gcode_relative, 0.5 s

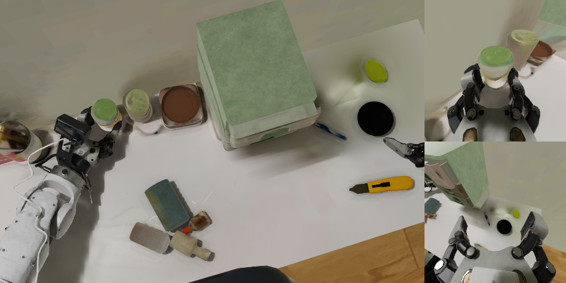R 355 -452 235, 88 36 -30, 37 -93 -1, 120. L 581 116 45, 72 -65 -23, -67 -74 0, 55. Camera 195 -18 1213, 22 -7 -97, -29 -96 0

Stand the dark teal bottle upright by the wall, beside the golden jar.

T2 G91 G1 X0.2 Y1.2 Z-1.0 A0.0 B0.0 C0.0 S77.2
